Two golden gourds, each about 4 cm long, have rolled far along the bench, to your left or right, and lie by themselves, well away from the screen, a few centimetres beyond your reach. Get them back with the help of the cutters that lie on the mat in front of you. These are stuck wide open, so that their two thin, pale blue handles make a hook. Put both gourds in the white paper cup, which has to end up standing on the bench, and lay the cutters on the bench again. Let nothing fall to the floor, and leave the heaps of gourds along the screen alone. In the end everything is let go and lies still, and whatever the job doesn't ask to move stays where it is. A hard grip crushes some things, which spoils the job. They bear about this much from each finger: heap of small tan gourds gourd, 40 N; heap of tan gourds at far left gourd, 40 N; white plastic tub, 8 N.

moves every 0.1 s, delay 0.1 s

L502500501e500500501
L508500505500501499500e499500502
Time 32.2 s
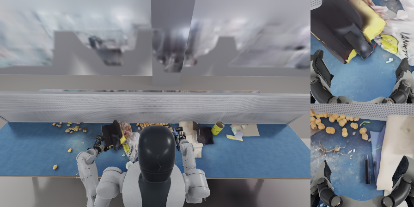C548 R554778391487557581599501515121e566774268 L386776367533561572592498460120e403760256

L516500510500503499500e498501505
L525500516500504498500e496501508
L533500520501505498500e495501510
L541501522501507498500e495501511
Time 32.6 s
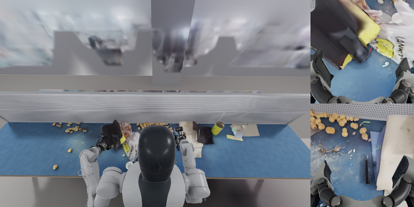C548 R554778391487557581599501515121e566774268 L394777372537560571590496457120e402760258

L548501523500508497500e494501514
L555501523500509497500e493500516
L561501521500509497500e492500517
L566503518500510498500e492499517
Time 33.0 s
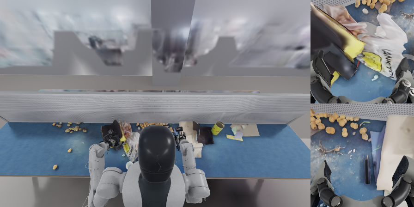C548 R554778391487557581599501515121e566774268 L413778380546558567585492448120e400760263

L569504514499511499500e492499519
L572505508499511499500e492498520
L573506503500511499500e491497519
L573509497499511500500e491496519
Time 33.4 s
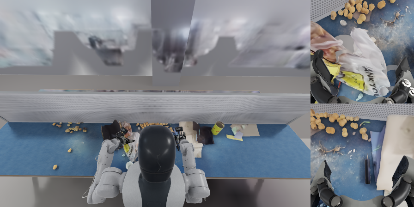C548 R554778391487557581599501515121e566774268 L440780385556558559577490437120e397760271

L571511491499511501500e491496520
L568513484499511502500e491495519
L563516478499510503500e491494518
L559518473500510503500e491493517
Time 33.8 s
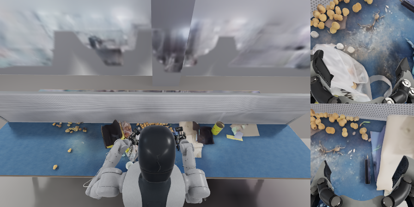C548 R554778391487557581599501515121e566774268 L467785380562560550568489428120e393758278

L553520468500510503500e491492516
L546522463499509504500e491492515
L539523461499508504500e491491515
L533523459500508504500e491491514
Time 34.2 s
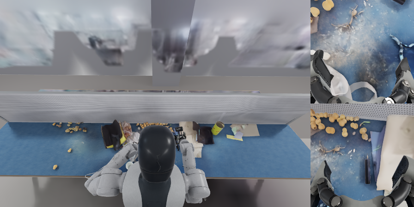C548 R554778391487557581599501515121e566774268 L487793367565563543560492421120e390755284

L525524459500508504500e491491512
L519523458500507504500e492491511
L513522460500506504500e492491510
L510521461500506504500e493491509
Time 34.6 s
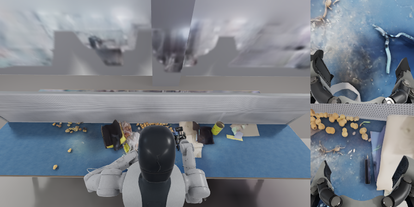C548 R554778391487557581599501515121e566774268 L496803351565566537553495416120e387751289

L505519465500505504500e494492509
L502516468500504503500e494492507
L500514472500504503500e494493506
L498512476500503503500e496494505
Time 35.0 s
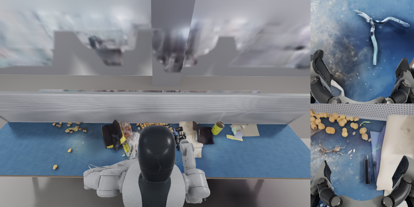C548 R554778391487557581599501515121e566774268 L498810338564570533549497413120e384748292

L498508482e496495503
L498506486500502501500e497496502
L499503492e498498502
L499501498e499499501
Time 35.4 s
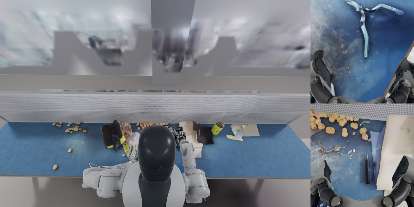C548 R554778391487557581599501515121e566774268 L497813331563571531546498411120e383747293

hold
hold
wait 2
L501501500501500500460
L503503500501500500460
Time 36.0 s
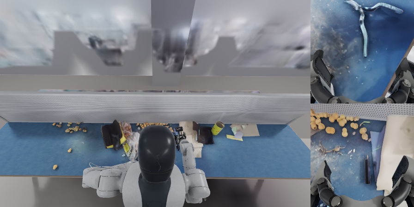C548 R554778391487557581599501515121e566774268 L497814330563571532546499411115e383747293

L504505499500500500460
L503504499499500500460
L503505499499500500460
L503505499500500500464
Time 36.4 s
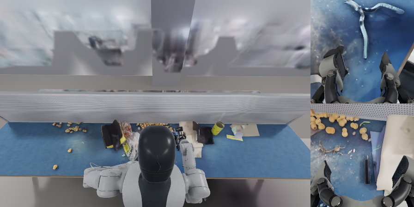C548 R554778391487557581599501515121e566774268 L497815331563571532546499411055e384748293

L504506499500500500480
L503504498499500500492
L503504498
L503505498
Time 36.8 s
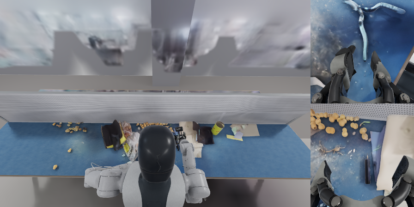C548 R554778391487557581599501515121e566774268 L499816331563571532546499411027e385749294

L504506498
L503505498
L503505498
L502506498
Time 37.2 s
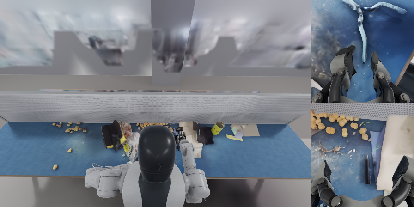C548 R554778391487557581599501515121e566774268 L500818331563571532546499411027e386750294

L503506498
L502504498
L502504498
L501506498
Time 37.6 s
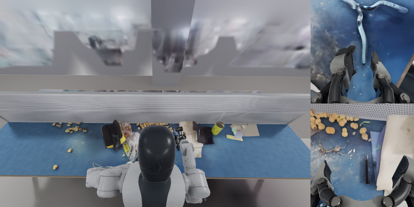C548 R554778391487557581599501515121e566774268 L500820331563571532546499411027e387751294

L500507498
L500507497
L501506497
L501506498
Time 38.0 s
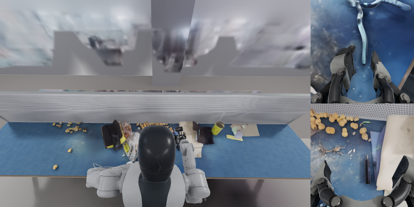C548 R554778391487557581599501515121e566774268 L500822331563571532546499411027e388751294

L501505498
L501505498
L501505498
L501504498
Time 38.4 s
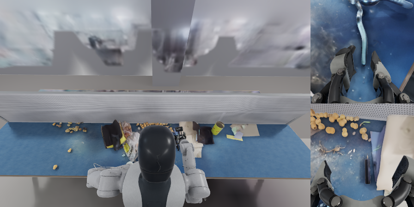C548 R554778391487557581599501515121e566774268 L500824331563571532546499411027e388752294

L501504498
L501504498
L500504498
L500505497
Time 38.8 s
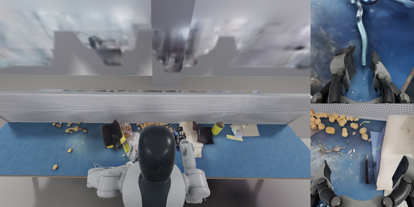C548 R554778391487557581599501515121e566774268 L500825331563571532546499411027e389752294

L500500500
L500500500500500500500
hold
hold
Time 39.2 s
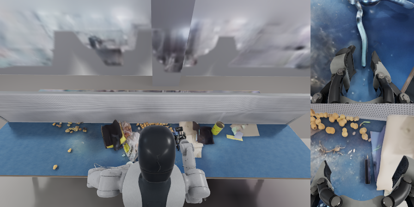C548 R554778391487557581599501515121e566774268 L501824331563570532546499411027e389752294

L499501499500500500472
L499500499500500500472
L500500499500500500484
L500500499500500500491
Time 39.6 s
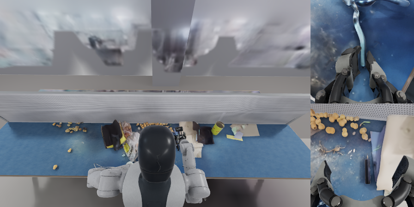C548 R554778391487557581599501515121e566774268 L501824331563570532546499411009e388752293

L500500499500500500491
L500500499500500500491
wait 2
L498486501
L496471502
L483459511
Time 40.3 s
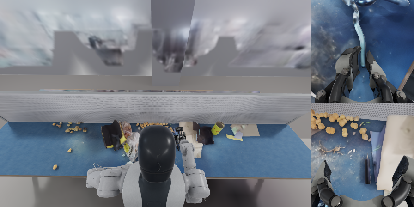C548 R554778391487557581599501515121e566774268 L500822330563571532546499411009e386750293

L469456518
L461459522
L463460521
L467466518
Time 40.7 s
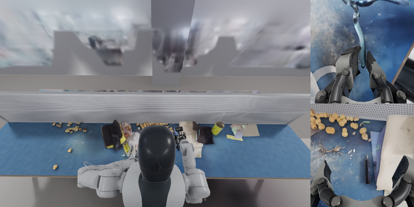C548 R554778391487557581599501515121e566774268 L488806336563571531546498411009e376738293

L471471515
L484483509
L495492506
L501497502
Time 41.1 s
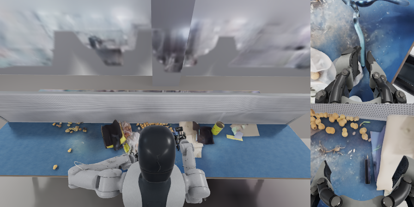C548 R554778391487557581599501515121e566774268 L479798340563571532546499411009e370727291

L501497502
L501498501
hold
hold
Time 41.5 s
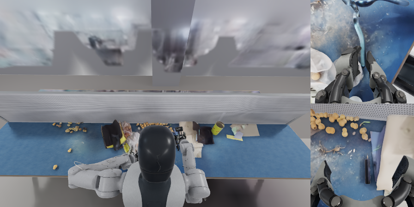C548 R554778391487557581599501515121e566774268 L479797340563570532546499411009e369726291

hold
L488493504
L475485507
L466484509
L465485508
L464488507
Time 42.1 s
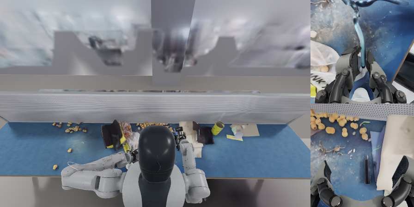C548 R554778391487557581599501515121e566774268 L470792342564570532546499411009e365716288

L463490507
L462492506
L461493505
L461495505
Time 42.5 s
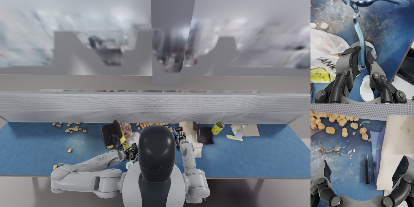C548 R554778391487557581599501515121e566774268 L456787345564570532545499411009e363702283

L461497504
L460498504
L460499503
L460500501499498501491
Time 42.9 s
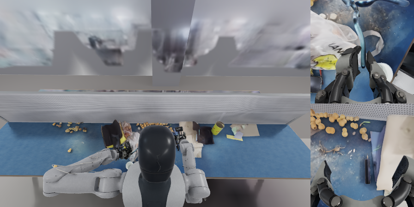C548 R554778391487557581599501515121e566774268 L442785346564569532545499411009e363691279

L460501500499497502491
L460501500500496502491
L460501498500495501491
L460503496499494501491
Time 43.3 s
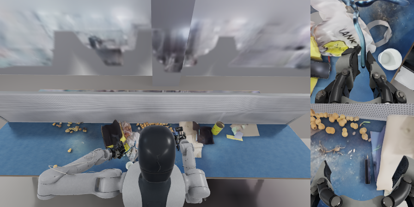C548 R554778391487557581599501515121e566774268 L427784347563570535549500413009e364684276

L460504495499493501491
L461503494499491501491
L460504493499490501491
L461504493499489501491
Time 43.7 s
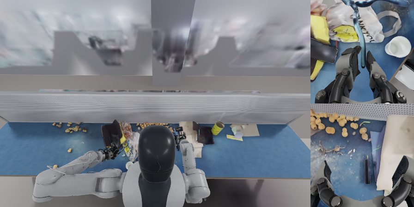C548 R554778391487557581599501515121e566774268 L412784346559570541558499419009e365678273

L460504492499488501491
L461504491499487501491
L461505490499486501491
L462505489499485500491
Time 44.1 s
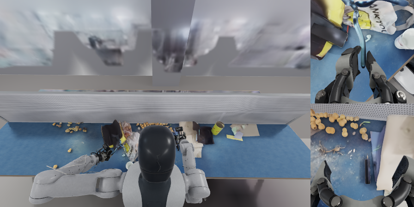C548 R554778391487557581599501515121e566774268 L397785345550570551571500430009e367674272

L461505489499484500491
L461505488499483501491
L462505487498483501491
L463506486498482501491
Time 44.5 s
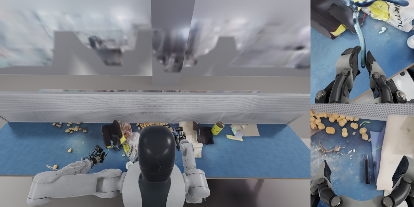C548 R554778391487557581599501515121e566774268 L382786342538570561586499448009e368671270

L462506487499481501491
L463506486499481500491
L463505486499481500491
L463504487500481501491
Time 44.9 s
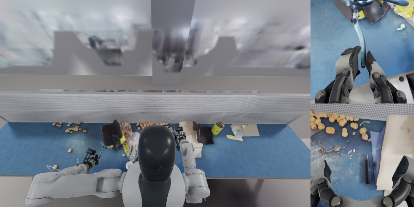C548 R554778391487557581599501515121e566774268 L367788338520570568596499473009e369670269

L464504488500482501491
L464504487499482500491
L463504488499481500491
L463504488499481501491
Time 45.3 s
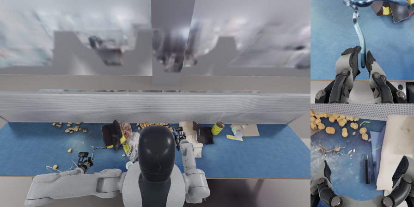C548 R554778391487557581599501515121e566774268 L353789334501570571600499500009e369670268

L465505488500482501491
L465505487500482500491
L465505487499481500491
L464504488499481500491
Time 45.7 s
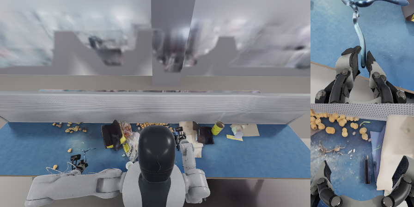C548 R554778391487557581599501515121e566774268 L338790330481570569596499527009e368672268

L465504489500482500491
L464505488500482501491
L465506488499481500491
L465506489499481500491
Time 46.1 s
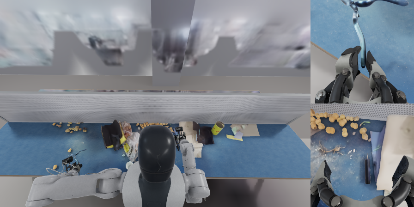C548 R554778391487557581599501515121e566774268 L323792326463570561585500552009e367674267

L465505490500482500491
L465507491500482500491
L464508490500481501491
L466509491500481501491
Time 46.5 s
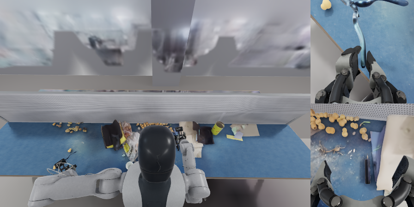C548 R554778391487557581599501515121e566774268 L309794322448570548568500574009e366679268

L466511491500481500491
L466512493500481500491
L466513494500481500491
L468516496500481500491
